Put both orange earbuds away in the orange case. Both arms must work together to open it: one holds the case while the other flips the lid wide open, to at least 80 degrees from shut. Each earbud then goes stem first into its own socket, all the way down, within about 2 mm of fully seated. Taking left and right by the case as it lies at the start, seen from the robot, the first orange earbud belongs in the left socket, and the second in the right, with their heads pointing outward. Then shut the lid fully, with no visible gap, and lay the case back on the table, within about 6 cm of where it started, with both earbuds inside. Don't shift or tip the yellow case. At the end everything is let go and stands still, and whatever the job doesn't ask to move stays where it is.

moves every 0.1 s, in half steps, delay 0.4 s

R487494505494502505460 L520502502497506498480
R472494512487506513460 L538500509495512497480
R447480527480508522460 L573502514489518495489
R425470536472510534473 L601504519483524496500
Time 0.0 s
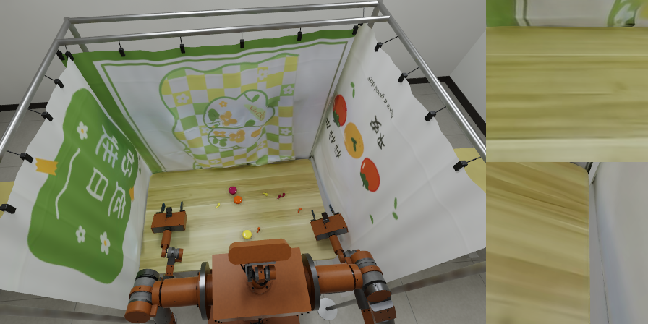C557 R598829387493536593594471519088e627809243 L400824392492535593600499509088e410822248

R418454538467510538485 L615498523478524500500
R415446539464506538495 L617496524471522504500
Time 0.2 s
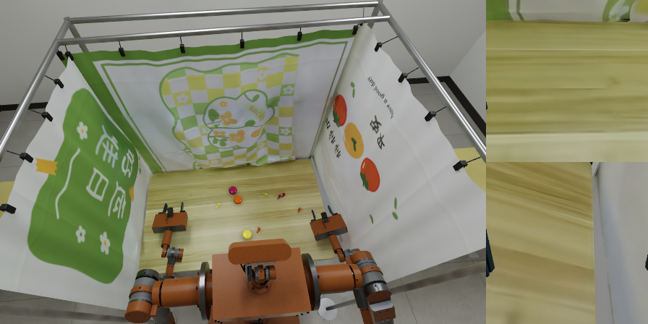C557 R594829388494544589596477518060e622814249 L406826392499540592600495503070e408822250

R420430532463498540500 L619488528470518508500
R426418522460492538500 L619484528469514513500
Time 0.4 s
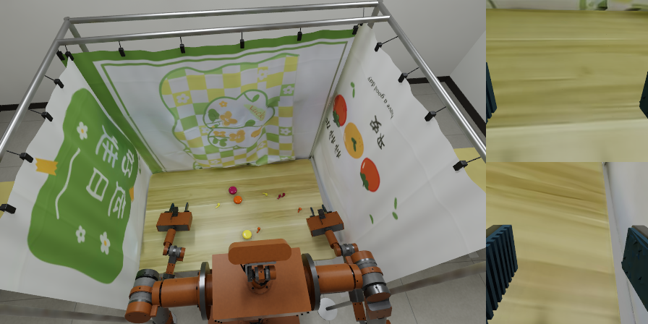C557 R588827390492552585598488516044e614818258 L416828393506545589600493497069e406823255

R428428523454494517500 L624490527473508511500
R424440526448496501500 L626492528482502509500
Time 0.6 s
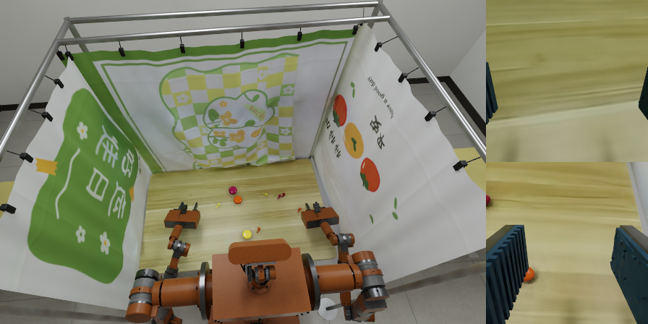C557 R577821393484566573599509514041e601824282 L431829395513559580599494488069e410825270

R420456528446502487500 L629502521494494505500
R419470529447506475500 L631508517505490503500
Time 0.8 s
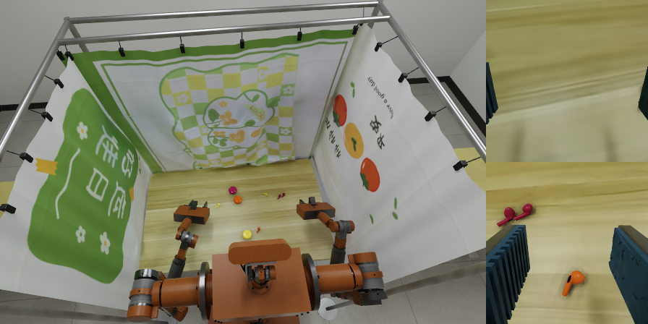C557 R570814394475576560597522513041e594822307 L445829397514569571599496484069e419825284

R421482523448508474500 L622520509511488502500
R428486523449512475500 L612522507517484500500
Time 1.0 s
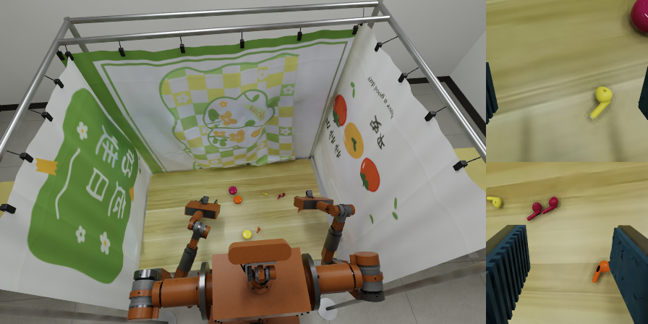C557 R563809395476588542597523507041e587814330 L459829400511573567599498486069e431823291

R447488517464508482500 L581520502514486500500
R463490511475506490500 L553514500509492501500
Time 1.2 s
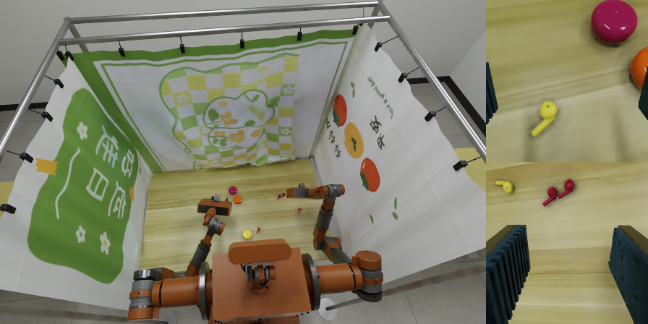C557 R557808397484595527599516501041e581806342 L469830401508572568599499489069e439821290

R479496505488504496500 L522504503505496503500e496500509
R490500500 Le485504514
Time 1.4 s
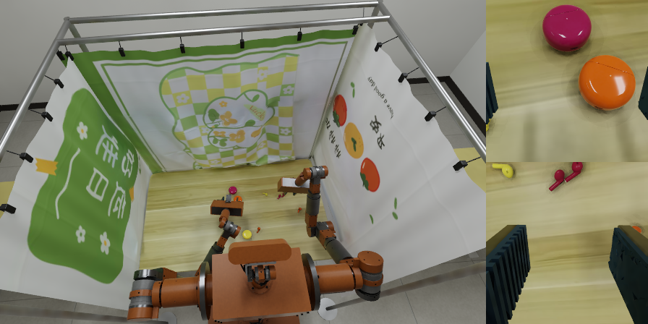C557 R550807399495600508600506494041e573797351 L482832402504567574600498496068e447820287

L495494507
L495496504
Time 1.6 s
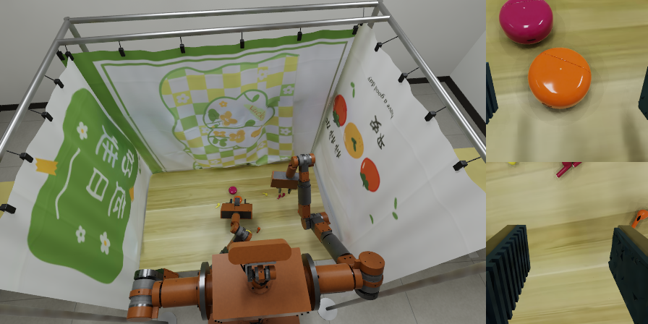C557 R546806400499600498600501491041e569791355 L489835401502565576600498499068e451819284

L495496504
L494496505
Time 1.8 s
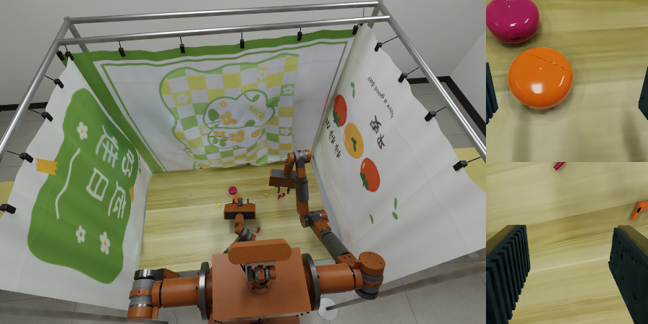C557 R546806401500600497599500490041e568790356 L491834401502565576600498499068e451819285

L496498502
hold
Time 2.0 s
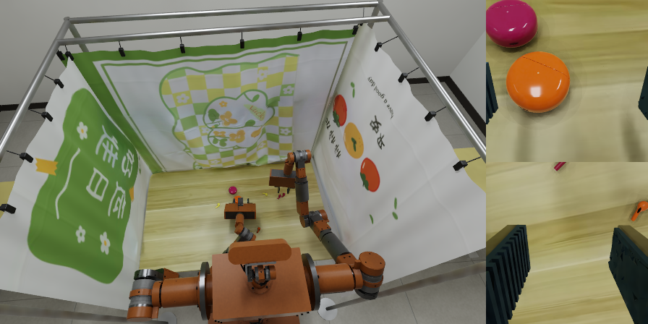C557 R545806401500600497599500490041e568790356 L491834401502565576600498499068e451819285

hold
hold
hold
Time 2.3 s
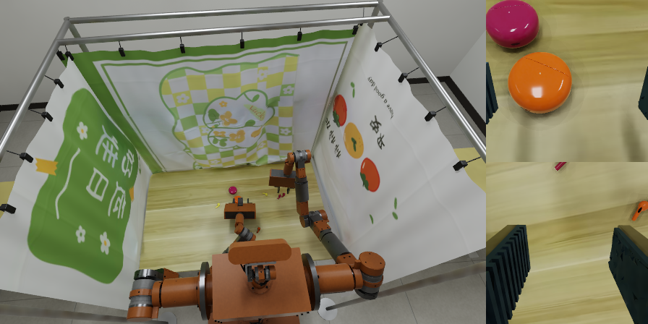C557 R545806401499600497600500490041e568790356 L491834401502565576600498499068e450819285

L490500500500516500500
L482500502500530500500
L467508509502548501500
L459518513502566501500
L471540528501536503500
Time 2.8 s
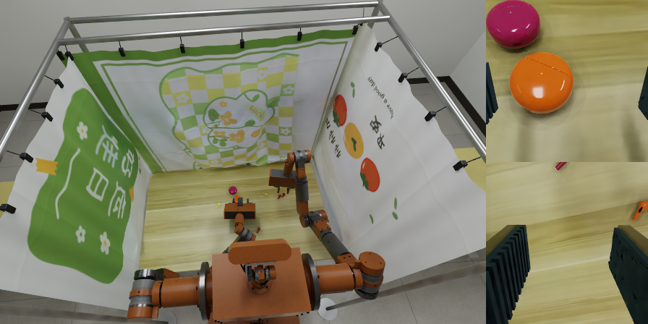C557 R545806401499600497600500490041e568790356 L490835401508565576600498491068e445821286

L493558542501506503500
L512544525
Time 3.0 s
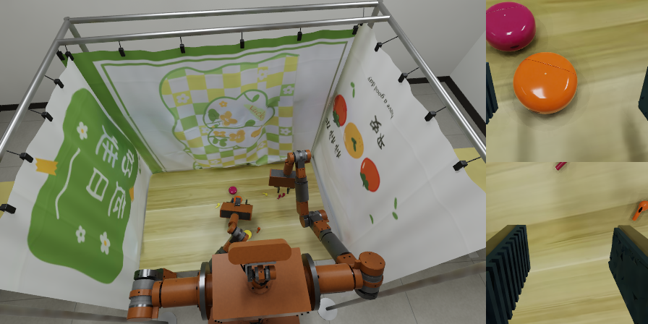C557 R545806401499600497600500490041e568790356 L489835401521565573597497475068e434822289

L505526513
L503512507
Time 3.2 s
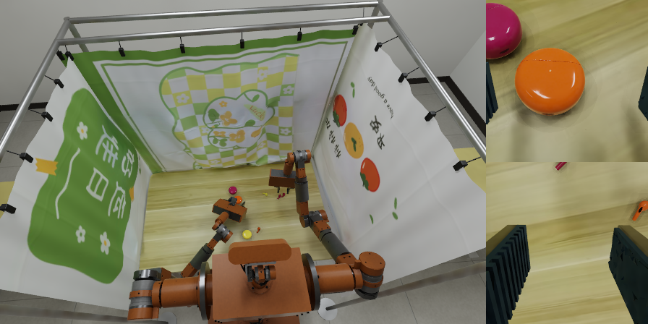C557 R545806401499600497600500490041e568790356 L483841406531564570592500460068e422823293

hold
hold
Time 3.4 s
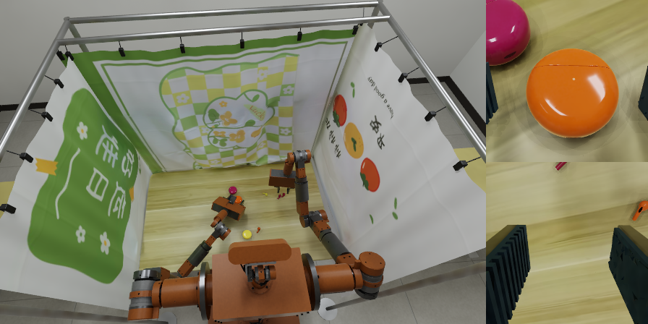C557 R545806401499600497600500490041e568790356 L485846407532565569591499459068e421823294

hold
L503498502500500500460
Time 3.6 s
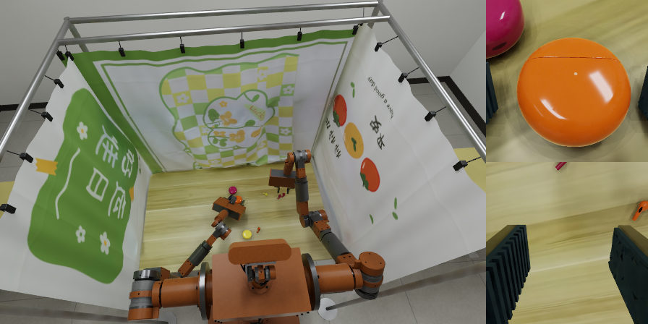C557 R545806401499600497600500490041e568790356 L485847408532565569591499459068e421823294

L506498502500500500460
L506498502500500500460
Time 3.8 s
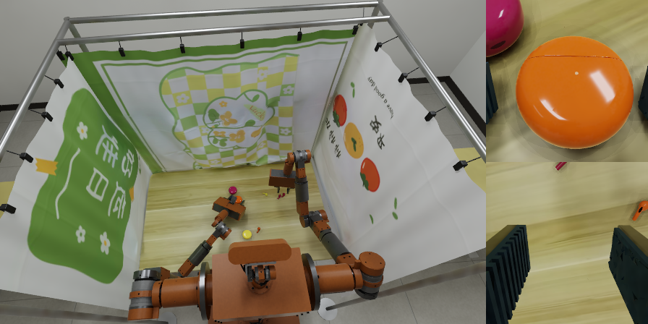C557 R545806401499600497600500490041e568790356 L485847408532565569591499459068e421823294

L503498499500500500460
L500498500500500500460
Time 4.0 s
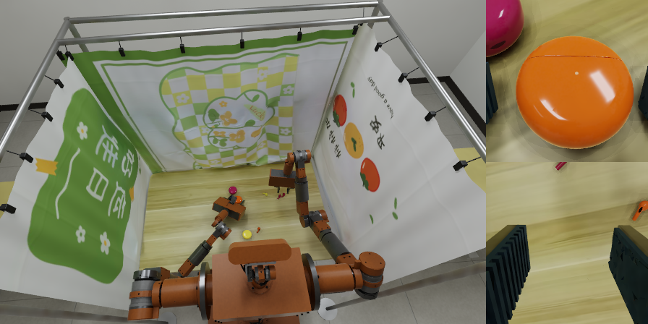C557 R545806401499600497600500490041e568790356 L486847408532565569591499459053e421823295

L500500500500500500460
hold
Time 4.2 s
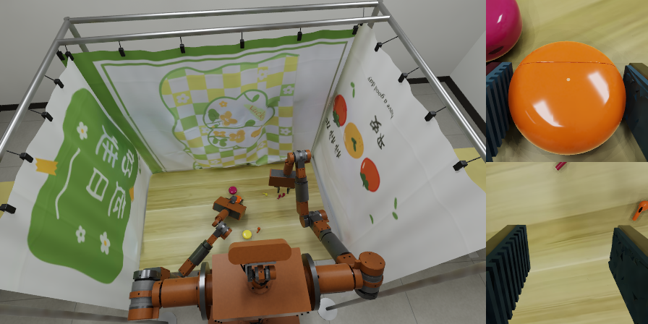C557 R545806401499600497600500490041e568790356 L486846408532565569591499459048e422823295

hold
hold
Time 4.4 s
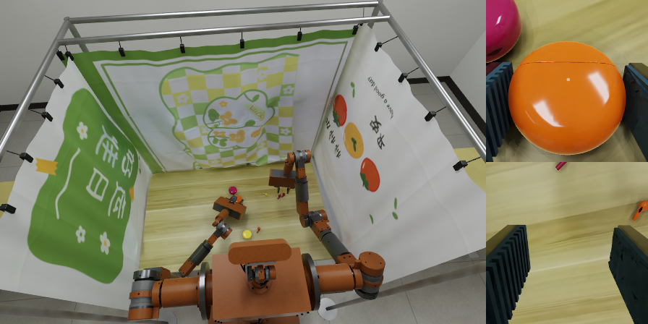C557 R545806401499600497600500490041e568790356 L486846408532565569591499459048e422823295

R488504496504506498500 L500478500
R475510490509510494500 L502456501
R451518483515522493500 L523434491517508492490
R431522480517534492500 L544416482533516484490
R416518488509544501500 L560426469539522476490
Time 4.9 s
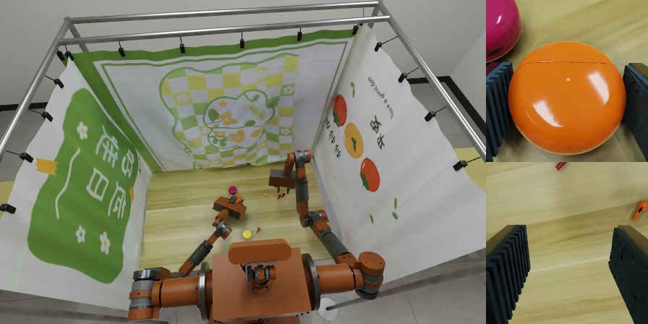C557 R543806400500600499599499487041e566790355 L485844408531566569592499460048e422823296

R411512499502552508500 L565438462544526472490
R407496504500552510500 L563450461539526471490
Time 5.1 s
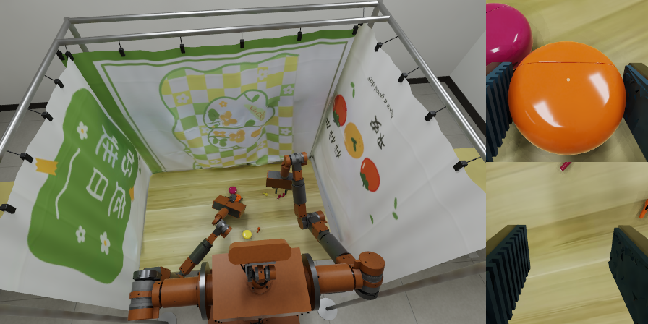C557 R538809399504600505597497476041e561792350 L490833408537556574590498456048e421823294

R407482509501550513500 L561456464538524470490
R430448500504526501500 L543472473528518478490
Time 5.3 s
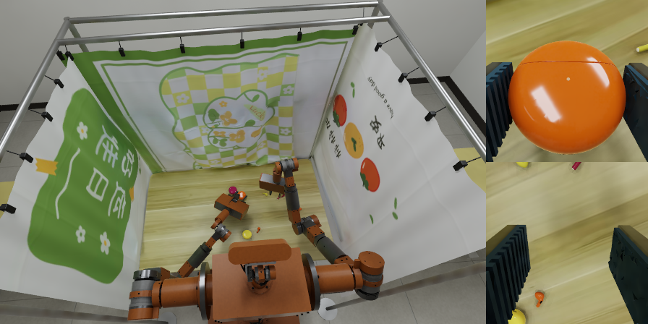C557 R528810398504600508591500458041e553792346 L497825405549538578585497448048e418825288

R452422492505504486500 L527486482515510486490
R470452494505498489500e485462521 L515484493507504493490
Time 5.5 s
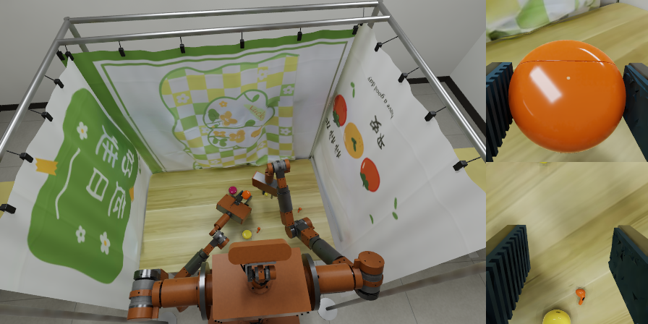C557 R521811399503600507583502444041e547789344 L502819402558524578581496441048e415825284

R483490493503496492500e502492511 L501490498
R497502498 L500492500
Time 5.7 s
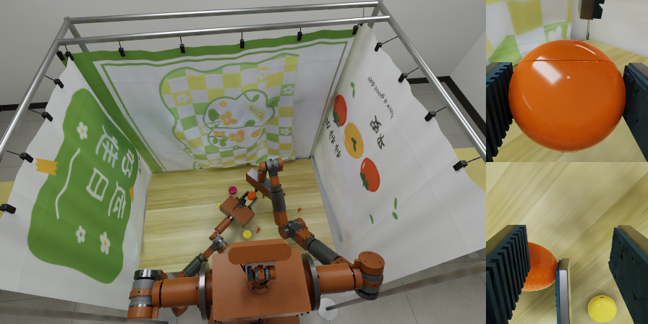C557 R513806399502600508575503434041e541783343 L508816398566509575575496434048e413825282

hold
hold
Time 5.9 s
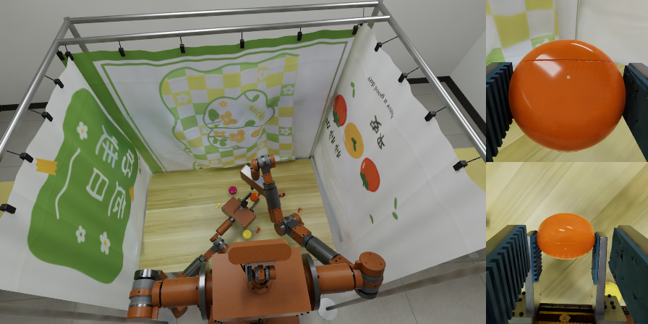C557 R508799398506599511576503435041e538780345 L509815397567505574574496433048e413826281

hold
R498514499498498499460
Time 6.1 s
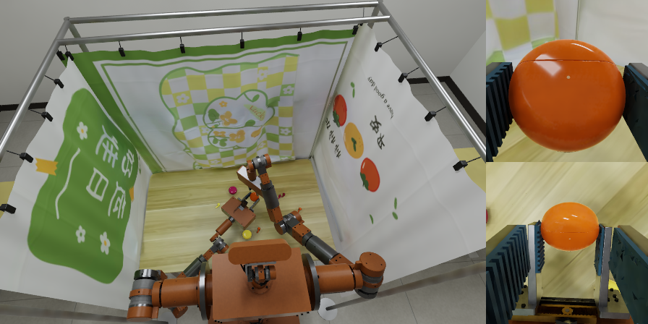C557 R509800398509599510576500435041e538779346 L509814398567505574574496433048e413826281

R497530498498498496460
R498532496499498497471
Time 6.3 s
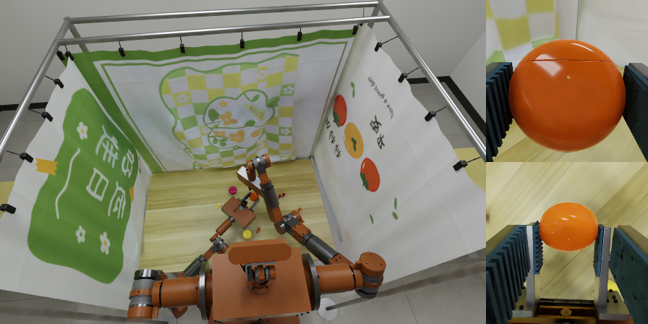C557 R509800398509599510576500435041e538779346 L509814398567505574574496433048e413826281

R497532493498500499483
R498530496
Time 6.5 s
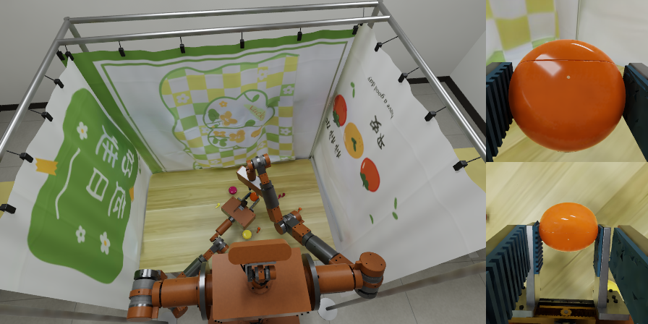C557 R509800398509599510576500435030e538779345 L509814398567505574574496433048e413826281

R500524500e517514504
R503520502e520514509
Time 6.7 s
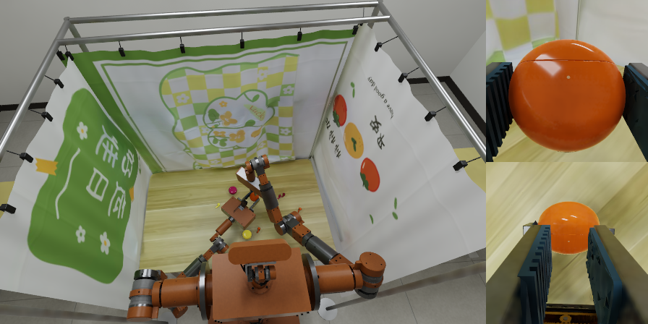C557 R508804397510599510577498436005e538780344 L509814398567505574574496433048e413826281

R508516506
R507508507
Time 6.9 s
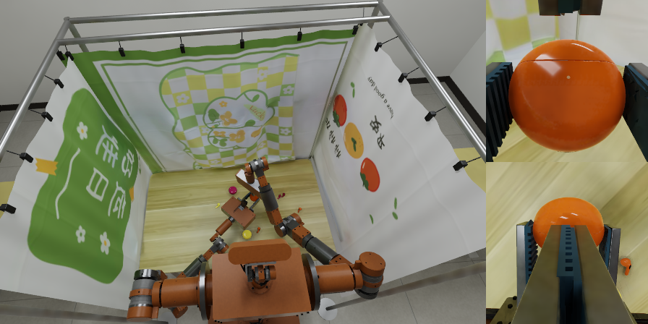C557 R508808397510599509577498436000e539782344 L509814398567505574574496433048e413826281

R509502508
R510500510
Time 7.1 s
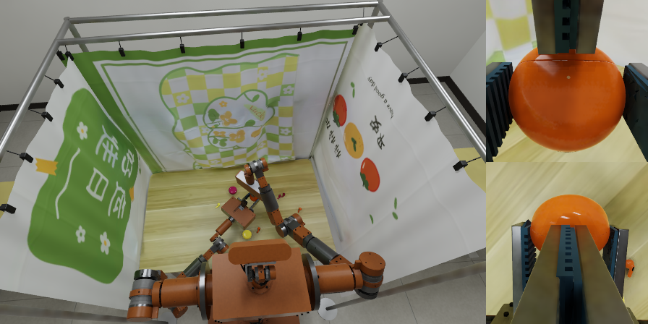C557 R508809397510599509577498436000e540783344 L509814398567505574574496433048e413826281

R509500511
R509500511
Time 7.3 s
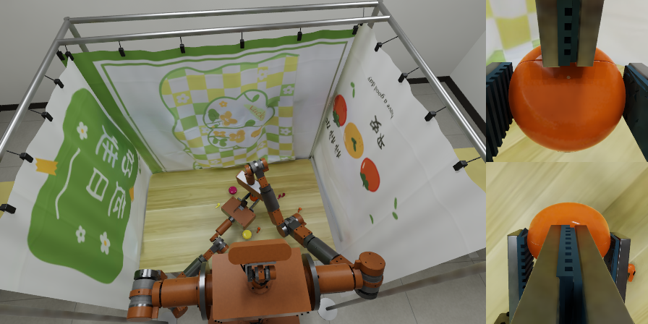C557 R508810398510599509577498436000e541784344 L509815398567506574574496433048e413826281

R509500511e517500514
R509502511e519502515
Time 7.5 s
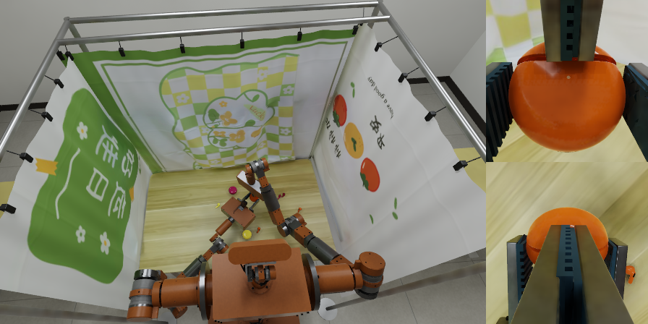C557 R509811398511599509577498436000e542784345 L509815397567506574574496433048e413826281

R513504513
R511508512
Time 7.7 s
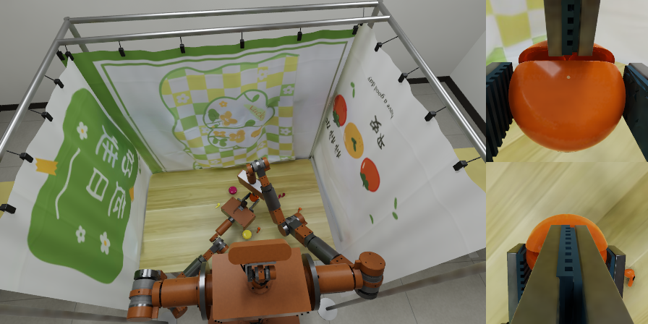C557 R511811400510599509577498436000e543784346 L509815397567506574574496433048e413826281

R510510510
R507512507
